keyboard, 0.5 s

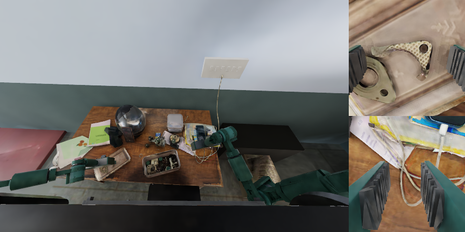R 175 746 311, -5 96 26, 98 0 21, 28. L -479 873 233, -2 97 24, 98 -3 19, 76. Base. Camera 904, 0 79 61, 100 0 0

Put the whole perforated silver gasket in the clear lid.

R> x1 L> d43 r37 s4 k4 e12 j3 x9
